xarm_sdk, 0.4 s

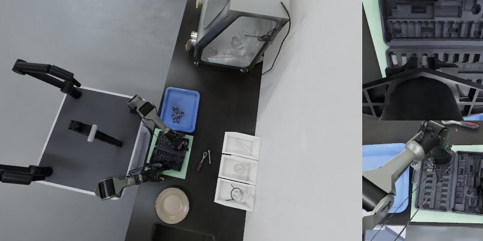R 267 -75 30, 3 35 -94, 100 5 5, 0. L 357 46 39, 1 -7 -100, -100 8 -1, 17. Camera 400 -88 1337, -4 25 -97, 98 20 1
right.set_servo_cartesian([266.9, -75.0, 30.1, 176.7, -20.3, 94.2])
right.set_gripper_position(0)
left.set_servo_cartesian([356.6, 45.7, 39.5, -179.3, -4.3, -94.6])
left.set_gripper_position(169)

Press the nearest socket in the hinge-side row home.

right.set_servo_cartesian([264.3, -75.8, 19.2, 178.0, -19.6, 93.4])
left.set_servo_cartesian([363.6, 46.3, 45.5, -169.7, -0.7, -106.3])
left.set_gripper_position(171)
